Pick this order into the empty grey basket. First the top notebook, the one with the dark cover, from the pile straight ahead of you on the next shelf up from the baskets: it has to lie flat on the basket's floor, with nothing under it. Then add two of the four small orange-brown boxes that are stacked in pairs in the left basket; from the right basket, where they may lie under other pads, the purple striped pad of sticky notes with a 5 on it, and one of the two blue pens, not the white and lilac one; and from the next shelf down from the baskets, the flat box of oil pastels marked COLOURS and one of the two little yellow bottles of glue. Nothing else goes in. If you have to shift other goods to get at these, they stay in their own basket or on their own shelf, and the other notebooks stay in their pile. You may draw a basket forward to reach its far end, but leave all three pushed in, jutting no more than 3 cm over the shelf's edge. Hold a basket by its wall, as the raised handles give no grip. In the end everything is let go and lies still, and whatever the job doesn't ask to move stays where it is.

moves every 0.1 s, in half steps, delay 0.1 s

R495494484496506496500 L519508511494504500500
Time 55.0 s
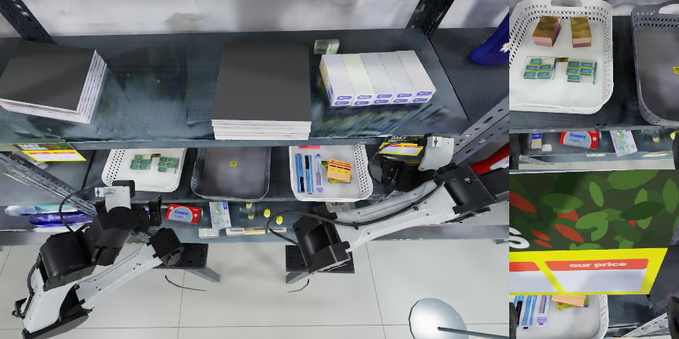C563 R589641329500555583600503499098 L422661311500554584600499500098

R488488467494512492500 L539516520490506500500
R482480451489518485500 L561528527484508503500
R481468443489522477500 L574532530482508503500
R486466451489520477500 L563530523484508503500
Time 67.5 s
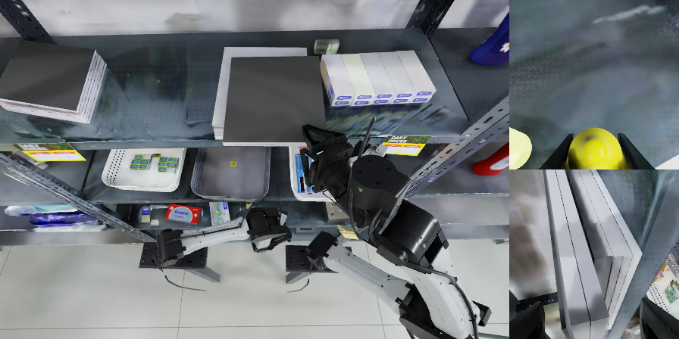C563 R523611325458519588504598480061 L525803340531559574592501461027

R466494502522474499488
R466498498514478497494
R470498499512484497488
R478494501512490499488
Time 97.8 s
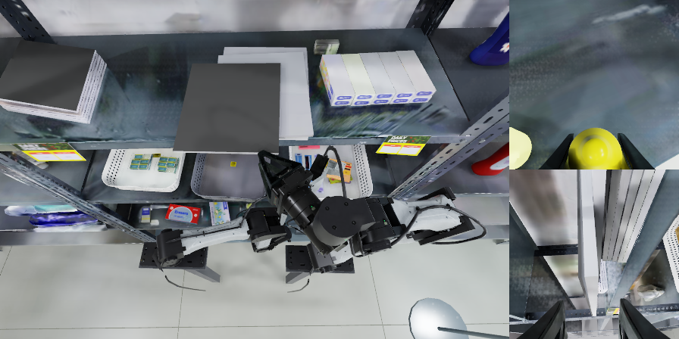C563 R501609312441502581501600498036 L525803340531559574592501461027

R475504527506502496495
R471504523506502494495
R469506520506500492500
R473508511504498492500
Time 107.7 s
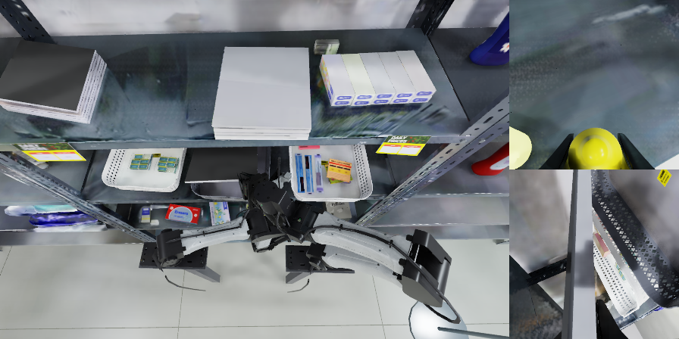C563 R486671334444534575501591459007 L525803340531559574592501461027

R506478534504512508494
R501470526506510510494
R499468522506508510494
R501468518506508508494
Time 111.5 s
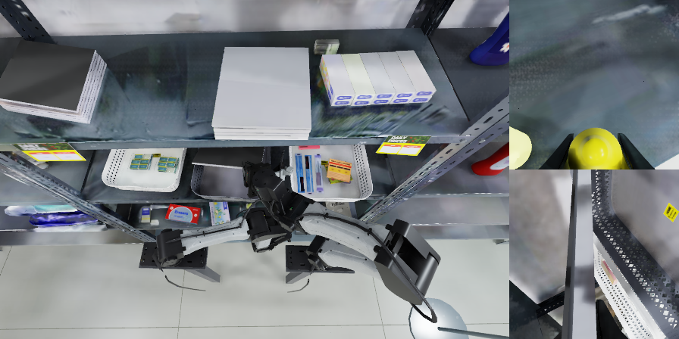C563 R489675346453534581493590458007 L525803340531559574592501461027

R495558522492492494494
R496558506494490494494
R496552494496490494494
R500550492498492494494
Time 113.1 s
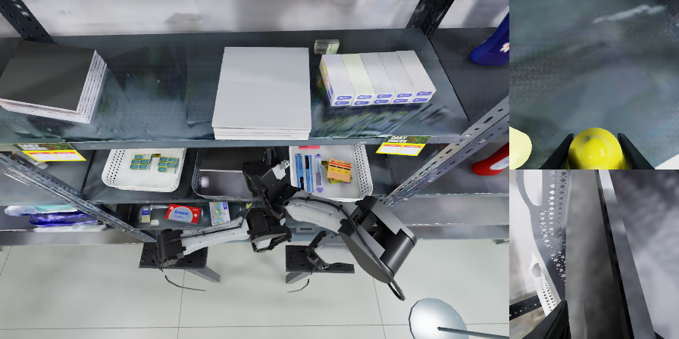C563 R490692350461556573526583450034 L525803340531559574592501461027

R491542486463496480508
R491548484461496482505
R491550480459496484506
R493548480459498484500
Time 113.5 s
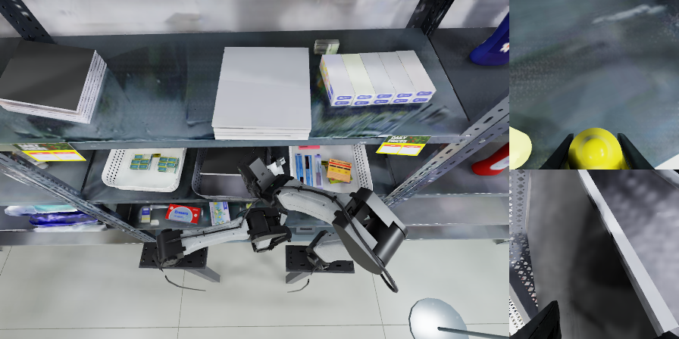C563 R489697348469573561537568437044 L525803340531559574592501461026

R495544482461498486506
R497542486465500488500
R499530488476500493500
R503520486480500495500
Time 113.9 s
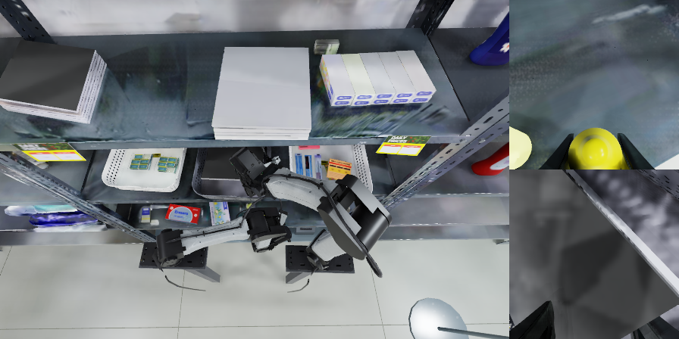C563 R488703346475585547543553427051 L525803340531559574592501461026

R509514480482502493500
R515504475486502495500
R520500463488502497500
R516502467490500498500
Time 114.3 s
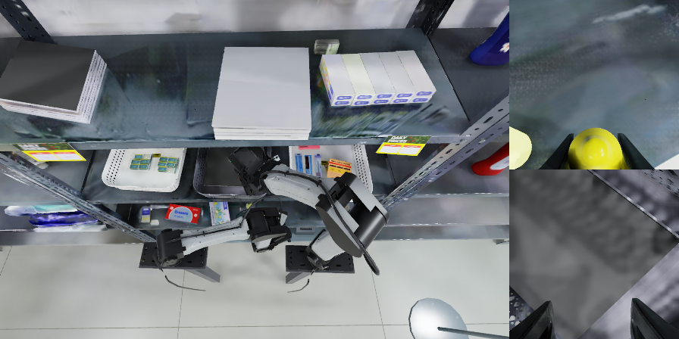C563 R489702345477587543543549424051 L525803340531559574592501461026

R513502473492500498500
R513514475490500496500
R513520475490500495500
R513518475490498496500
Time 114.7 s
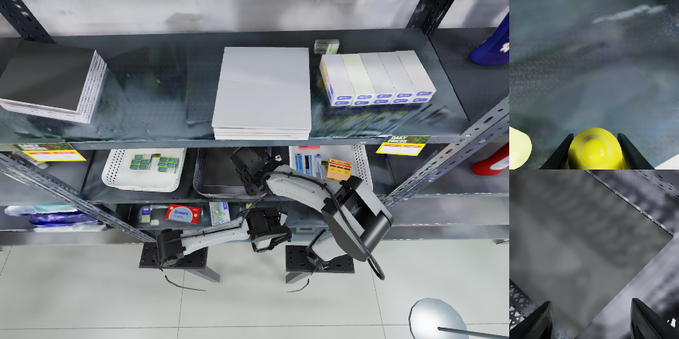C563 R489700345477587544542550424051 L525803340531559574592501461026

R513518475490498495500
R513518475490498495500
R513518475490498495500
R513518475490498495500
R513518475490498495500
R507514482492498498500
R505512484494498498500
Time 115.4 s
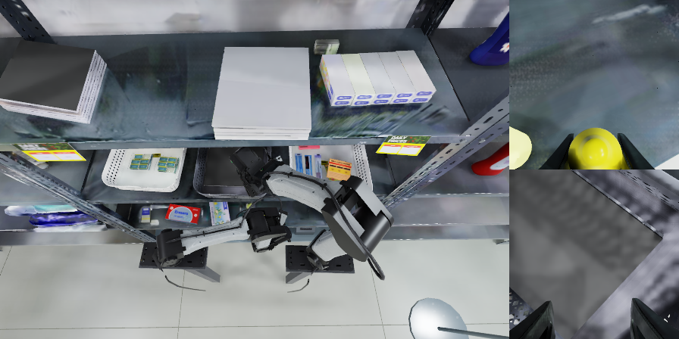C563 R490701344478588542543548423051 L525803340531559574592501461026

R505510486
R505510488
R505510490
R505510490
R505510490
R505510490
R505510490
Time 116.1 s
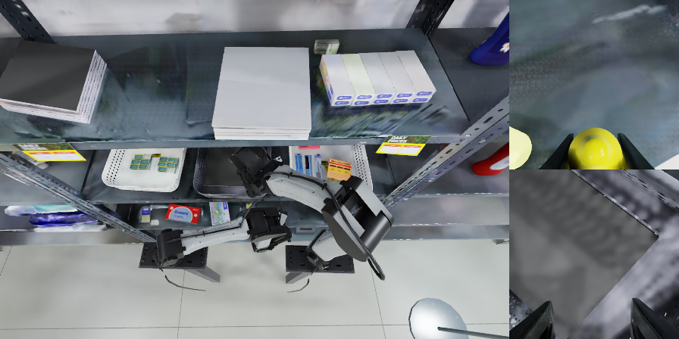C563 R490701343478588541543547423051 L525803340531559574592501461026

R504506492
R502504494
hold
hold
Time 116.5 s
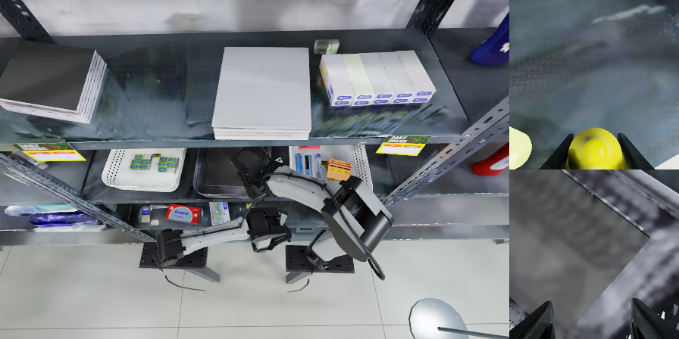C563 R491702342478589540544546422051 L525803340531559574592501461026

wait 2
R500490498506500504500
R502480496514500507500
R502464496527498513500
R504456500533498514500
R512444507539498510500
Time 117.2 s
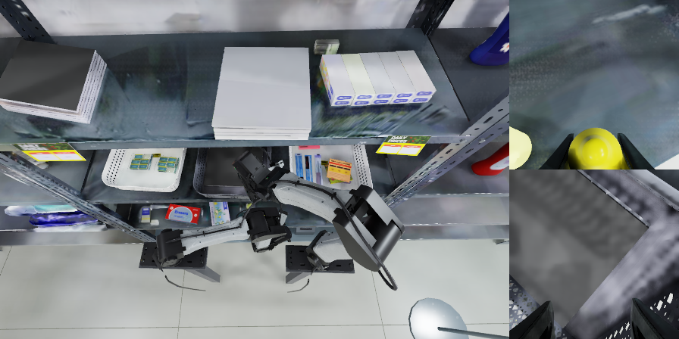C563 R491699340472584546542554427051 L525803340531559574592501461026

R519436513542498508500
R535428524546498498505 L500476502
R550428532547496486505 L502452502502500500490
R560440535547496474511 L514424497504502496490
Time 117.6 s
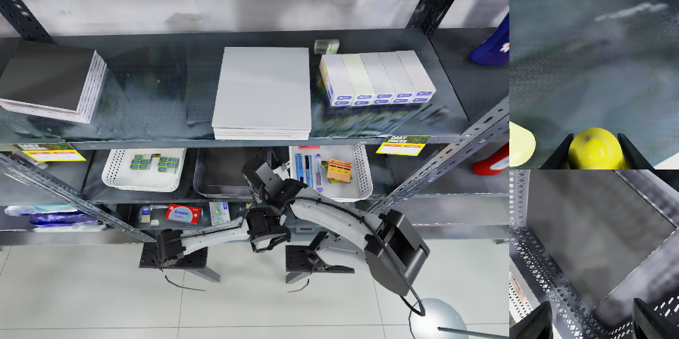C563 R493688340465570562538571441054 L523803339530560574592503461026

R568452535544496468509 L540398496505502488490
R555472527533498470500 L548408498505502486490
R551480525528498469509 L535410486505502486490
R551486525524498467509 L511414473503502486490
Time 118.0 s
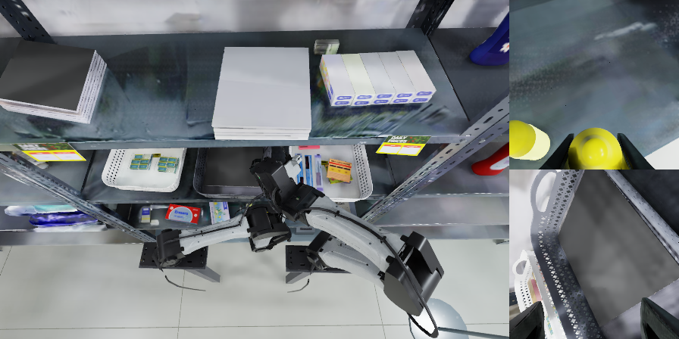C563 R501681343468561573546577456063 L523793338531560574592502460026

R559488527524500465500 L498408466503502486490
R543488522519500473500 L505432478503500488490
R543492522517500471508 L501432478503498486490
R549496524516500469508 L487430475503498486490
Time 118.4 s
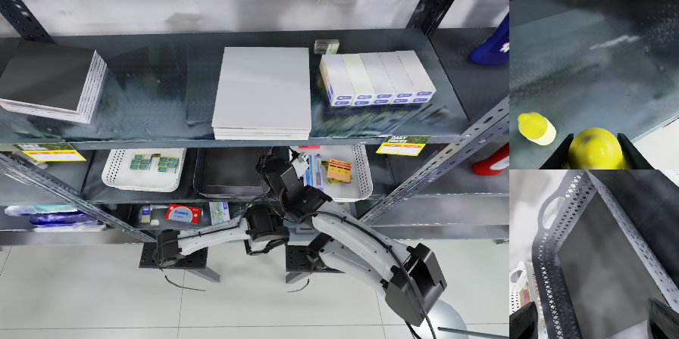C563 R508679346475556579557575465074 L522782333536558574590498457026

R557498525518500467500 L474422465505498486490
R545496520515500471500 L485438475503498488490
R545500520513498469509 L483438475503496488490
R551502523512500467509 L477430473503496486490
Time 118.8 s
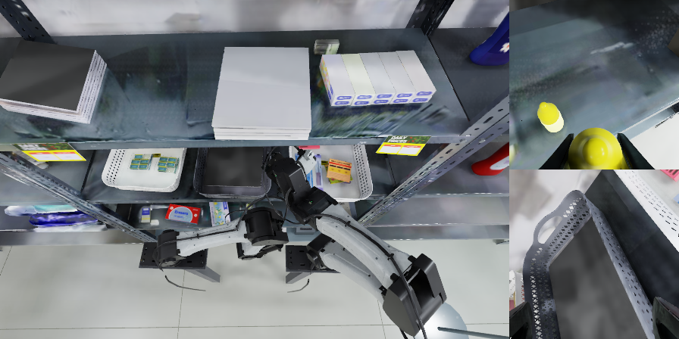C563 R515679348481553583565570470081 L516774327538556574590496457026

R561506525512500463500 L468422466505496484490
R545506518509498470500 L479438475505496486490
R543508518504496468508 L481434477504494490490
R549510522504494468508 L481424477504492490490
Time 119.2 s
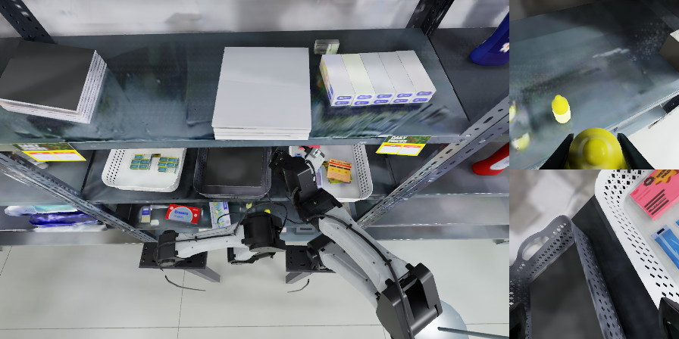C563 R523680351490550586574561472089 L510765322540553574590493456026

R557512527504494464500 L481408471503492488490
R541512520501492470500 L489430481503492488490
R541514518499492470500 L489428485501490488490
R551520520496492468500 L487422483502488490490
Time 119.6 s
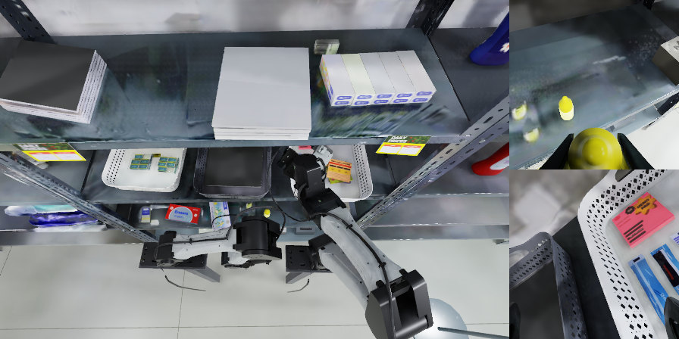C563 R532681354497549587581552473094 L507755317540552575590491458026

R563528521494494464500 L491404478501488488490
R545524514493492470500 L503420484503490484490
R547526512492490468500 L504422490503490484490
R561528513492492466500 L496424490502490490490
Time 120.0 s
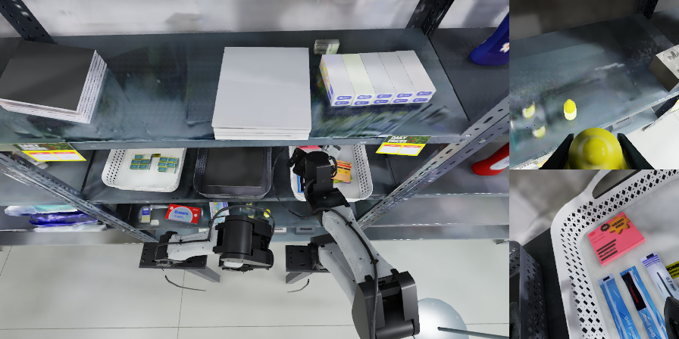C563 R541683356504551586588539472094 L505743314538552576591491461026

R575536512490492462500 L497412486501490488490
R577538508488490463500 L507406488503490484490
R574538504486488465500 L507408490503490484490
R572538502486488467500 L506412492503490484490
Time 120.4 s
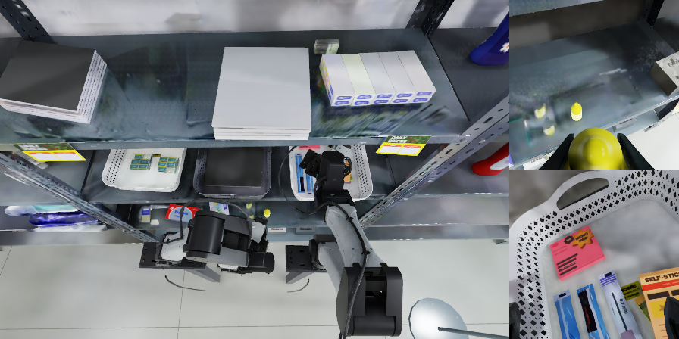C563 R555688358514552584592524470094 L503732311535552578593493463026

R564534499488486469500 L508408492501490484490
R560534495489486473500 L510402494501490484490
R548528496489486477500 L518406493501492480490
R536524496491488482500 L522404495501492480490
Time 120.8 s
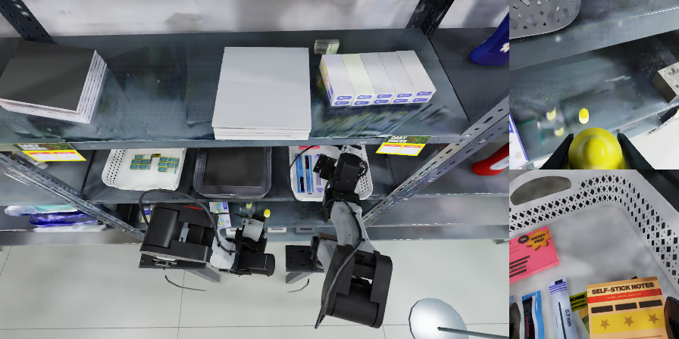C563 R566692357520554582595511469094 L501721310531553579594495466026

R530518497493488484500 L516404497501492484490
R528518497493490486500 L516398499501492484490
R518514499496492490500 L518394505501492482490
R508510502498494494500 L514394509501490484490
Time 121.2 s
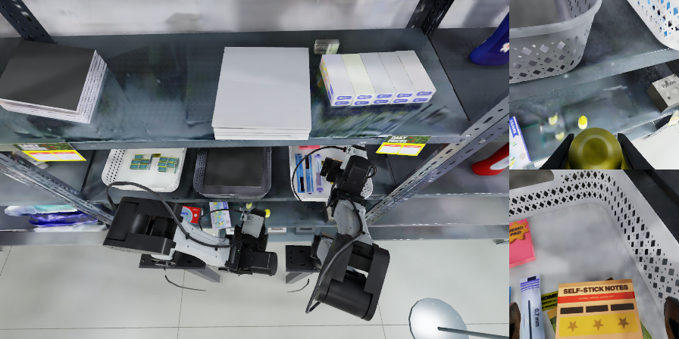C563 R572695356522555580596502472094 L501706310530552580595492470026

R504508502 L511394515501490486490
R504508502 L511418513501492486490
R504508502 L503422530501490486490
R506508502 L494424544502486492490
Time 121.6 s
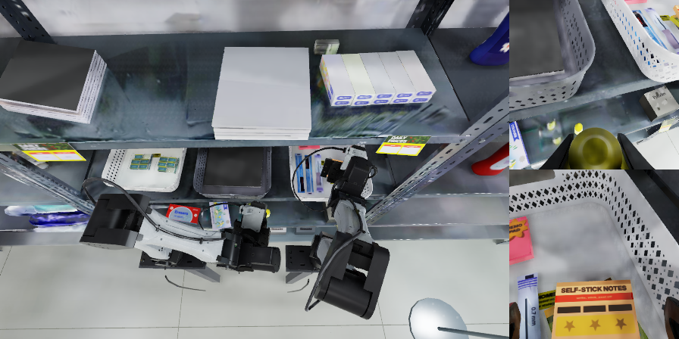C563 R572695356522555581596500474094 L502693311529552581595489472026

R506506502 L491414555502486494490
R506508502 L500430540502492494490
R504506502 L494448548502492500490
R504506502 L485460561500490504490
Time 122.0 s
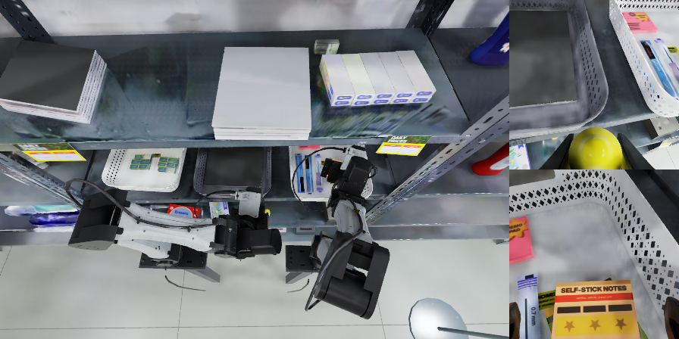C563 R572695356522555581597500474094 L500683319524550583597486480026

R504506502 L478458575500488506490
R506506502 L487460555500494502490
R506506502 L487470555500496502490
R504506502 L479482563500494502490
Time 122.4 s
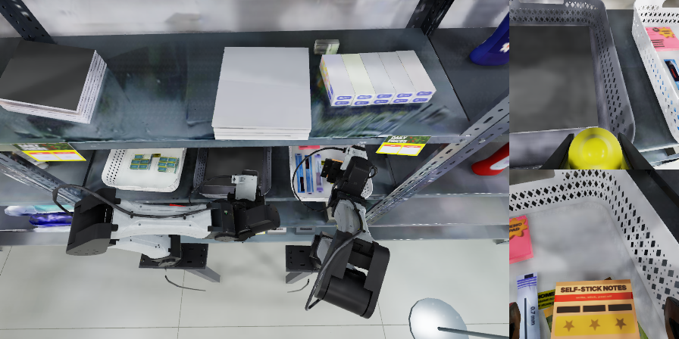C563 R573695356522555581597500474094 L495680329516551584599490488026

R504504502 L468490576500492506490
R504504502 L473496553500496508490
R504504502 L466510548499498512490
R504504502 L461518554496498510490
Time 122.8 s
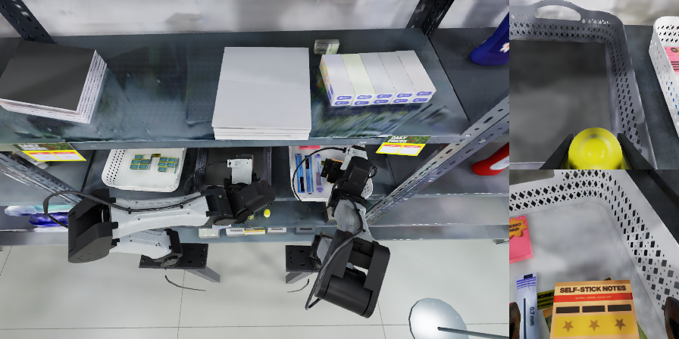C563 R573695356522555581597500474094 L492678339510550586599489494026

R504504502 L451522564497494512490
R504504502 L464520546497498512490
R504504502 L466524544497500512490
L461530552495500510490
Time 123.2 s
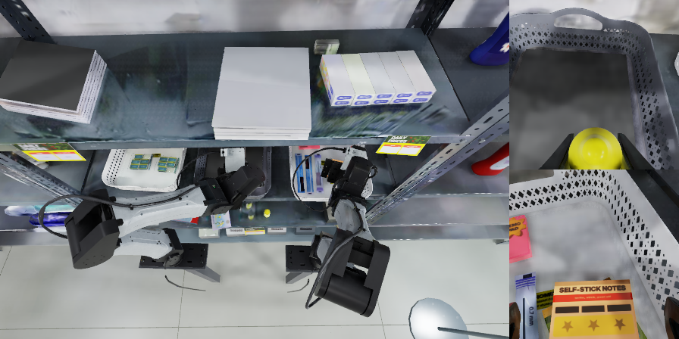C563 R573696356522555581597500474094 L485680350504550586600492500026

L451538562493498514490
L464534544493502514490
L466536542491504512490
L462534550493502510490
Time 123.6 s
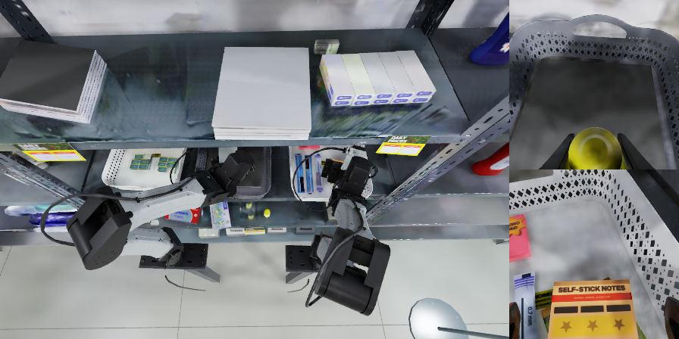C563 R573696356522555581597500474094 L478683359499551586600495504026

L453536560491500510490
L466534542491504510490
L468532542490506508490
L469530552490506504490
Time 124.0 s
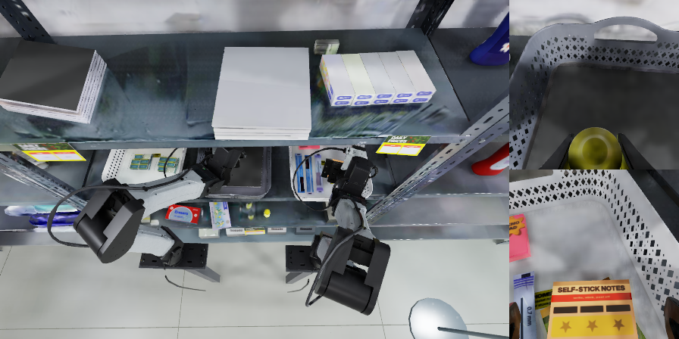C563 R573696356522555581597500474094 L471687368495553585600498508026

L463534556488504505490
L475540553490506502490
L490532551496508500490
L500522538498508500490
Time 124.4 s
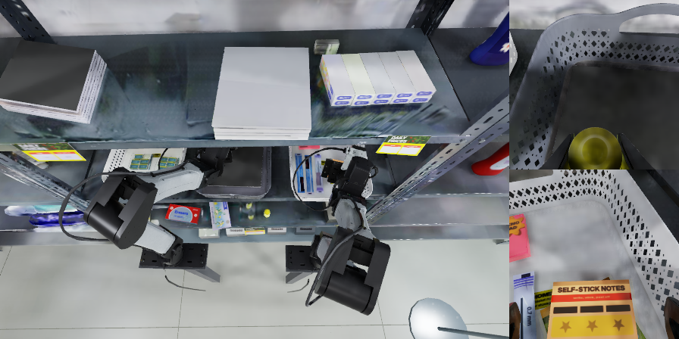C563 R573696356522555581597500474094 L463694376492558581600501509026

L505522528498506500490
L507520526
L505522524
L503518520
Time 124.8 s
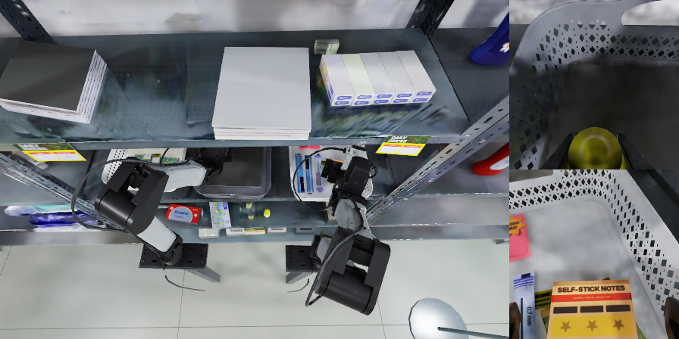C563 R573696356522555581597500474094 L463700379493559581600502507026

L503516516498502498490
L501514514
L501514516
L503512516
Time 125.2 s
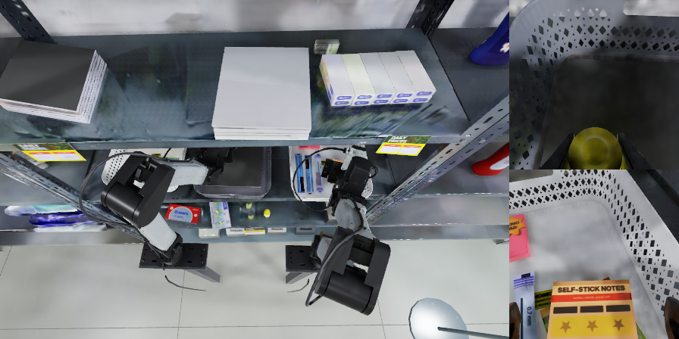C563 R573696356522555581597500474094 L463703380493559580600502507026

L501514514
L501512512
L500508510
L500504508
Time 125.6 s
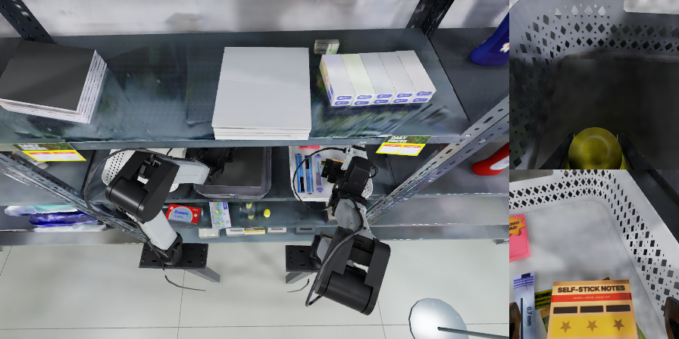C563 R573696356522555581597500474094 L464705381493559580600501507026

L500504508
L500504508
L500504508
L500504508
L500504508
L500504506
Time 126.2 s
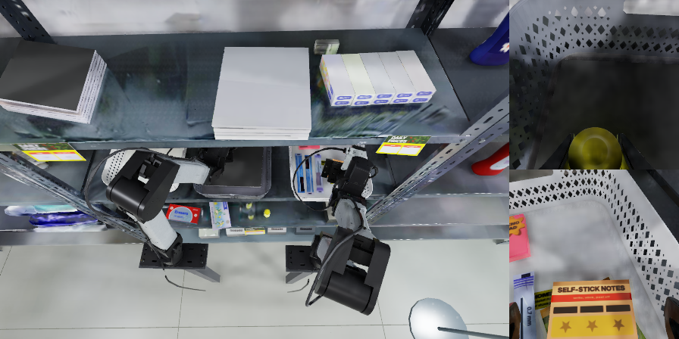C563 R573696356522555581597500474094 L464705382494559581600501507026

L500504504
L500504502
hold
hold
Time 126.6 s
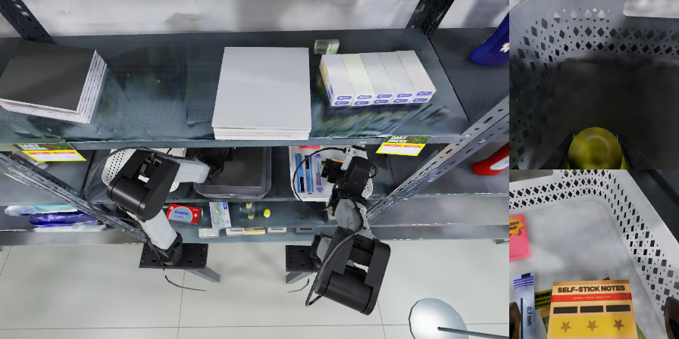C563 R573696356522555581597500474094 L464705382494559581600501507026

hold
hold
L500504498
L500504498
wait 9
R498510498492500502500 L500500498498500500530
R498522496486500505500 L500500498498500500530
R498528496480500505500 L500498498500500500523
R500524500482500505500 L500486504
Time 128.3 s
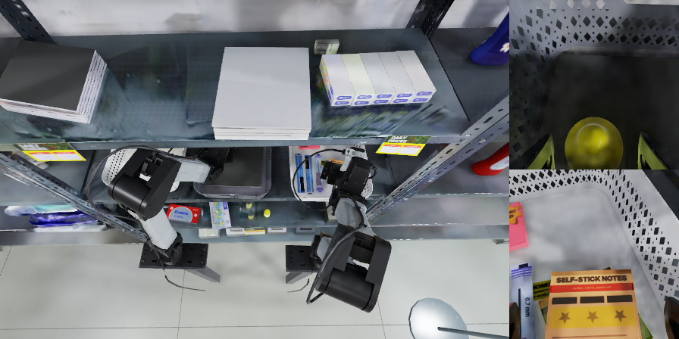C563 R573699355520560577597500474094 L464707382494561579600501506055

R502520502482500503500 L499464488
R500522502482498503500 L501446474506498500500
R500522502482498503500 L504420460510498498500
R500522502482500501500 L508398456516498495500
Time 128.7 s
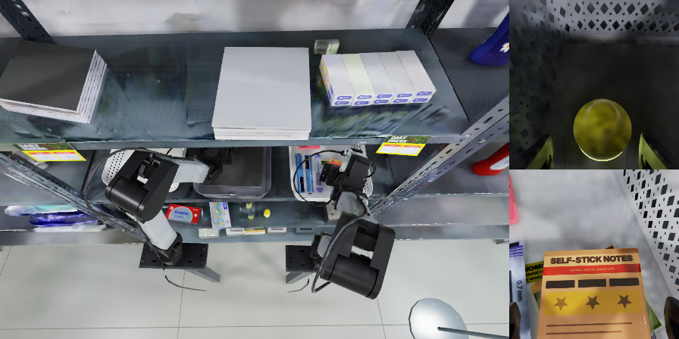C563 R572705354517570570597501475094 L463706379494564577600504505055

R502520508488500499500 L509400447520496493500
R507520514 L507408442521494489500
R505510516 L502434454518492491500
R503500512 L490440450519490485500
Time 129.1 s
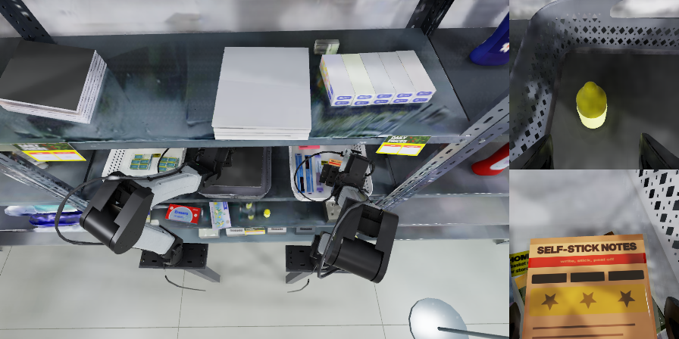C563 R573710354517574565596501474094 L465694371497560580600501504055

R500494510 L479444439519488481500
R498492510 L474438429521488475500
R498492510 L461436438520484469495
R498492510 L447446443516480465495
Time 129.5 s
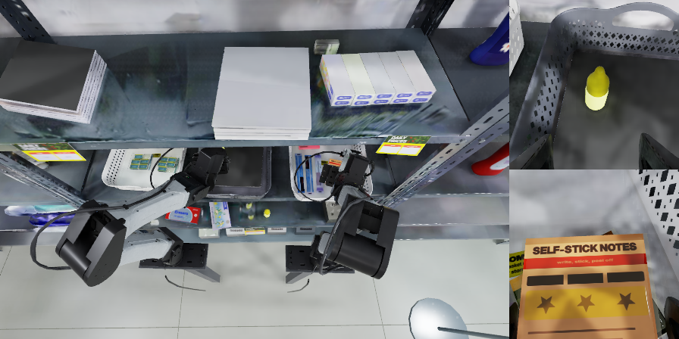C563 R573711354517575564596501474094 L462687361499555584599492506054

R498492510 L443456449512480465500
R498492510502498498460 L436464455508478464500
R500494508502500498460 L430474457504478460500
R502496504502500500460 L442482465502482464500
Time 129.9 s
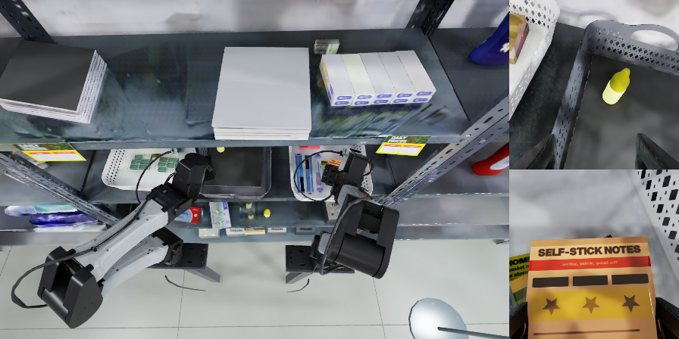C563 R573710355517574565597500474079 L452681352498552585596477516051

R502496504502500500460 L446486465500482462494
R502496504500500500460 L444488461496482462494
R500496504 L456490470498484466500
R502496504 L461480472500484464500
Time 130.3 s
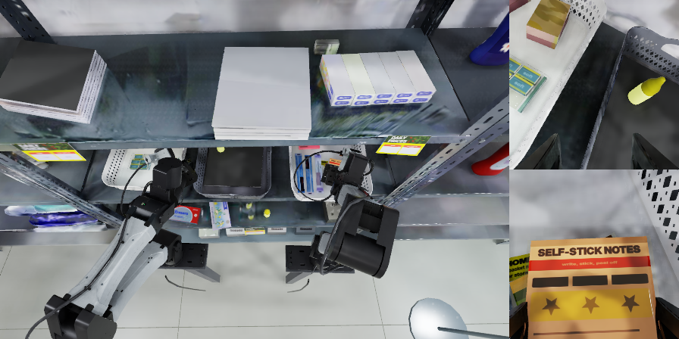C563 R573710355517574565597500474079 L439680346495556583587462531046

R500496502 L454480466496482462500
R500496502 L471470477503486470500
R500496502 L477456481507488470495
R500496502 L467462474502484468495
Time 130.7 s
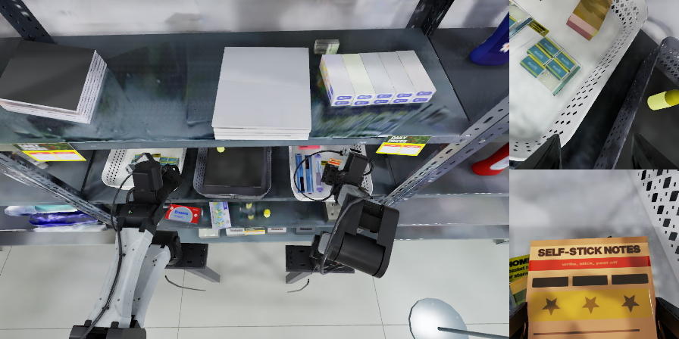C563 R573710355517574565597500474079 L430682341492562578577454544046

R500496502 L452462468500474464500
R500496502 L459460472502478466500
L461464476500480466500
L461474478498482468500
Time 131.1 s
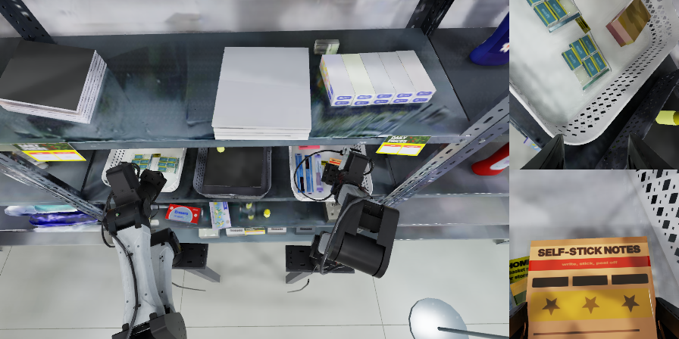C563 R573710355517574565597500474079 L421681334490569571557445561041

L459482484500484468500
L457486488501484470500
L452496496501486472500
L452502504503488476500
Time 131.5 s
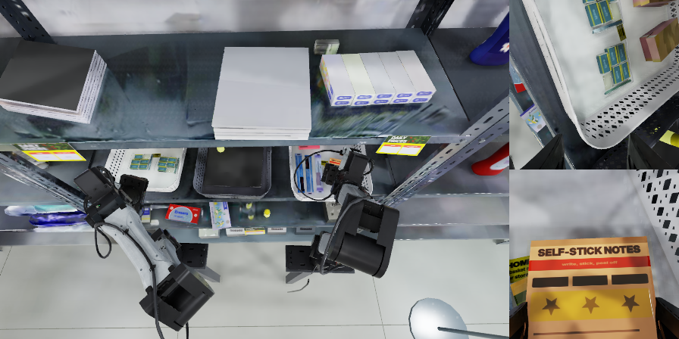C563 R573710355517574565597500474079 L411682329493577563531441575041

L468498508505494486500
L475496513508496492500
L473496519508496496500
L471498519506494496500
